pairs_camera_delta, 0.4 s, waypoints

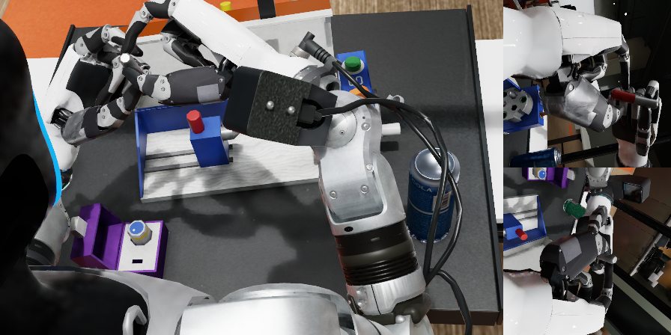R -115 -96 608, -93 22 29, -19 -98 11, 10, tips 10 91 180, 0 116 179, -11 83 117, -28 85 117, -46 87 119. L -109 -92 635, 78 -9 -62, 4 99 -9, 26, tips 6 -82 183, -4 -125 180, -16 -83 118, -33 -83 117, -51 -87 118. Camera 740, -16 -56 -81

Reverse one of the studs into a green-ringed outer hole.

R: position x=+0 y=+0 z=+0 rotation rx=-0.3 ry=-0.5 rz=-0.3 grip=-10 thumb thumb_x=+0 thumb_y=+0 thumb_z=+0 index index_x=+0 index_y=+0 index_z=+0 middle middle_x=+0 middle_y=+0 middle_z=+0 | L: position x=+0 y=-1 z=+0 rotation rx=+0.1 ry=+0.0 rz=-0.2 grip=-26 thumb thumb_x=+0 thumb_y=-7 thumb_z=-3 index index_x=+0 index_y=+8 index_z=-3 ring ring_x=+0 ring_y=+0 ring_z=+0
